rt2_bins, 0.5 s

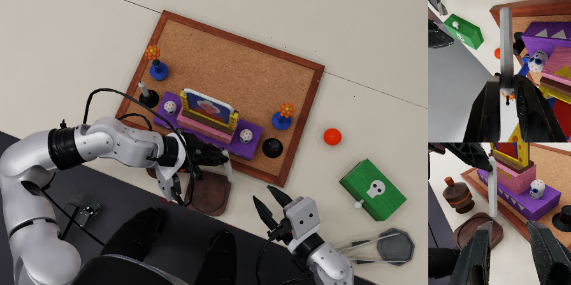R 241 -108 126, 48 81 -34, 81 -56 -18, 31. L 278 -7 135, 32 -71 -62, 43 69 -57, 11. Camera 147 -46 849, 21 8 -97, 37 -93 0

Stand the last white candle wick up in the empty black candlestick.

0 128 128 128 128 128 128 157 127 114 127 147 113 114 233
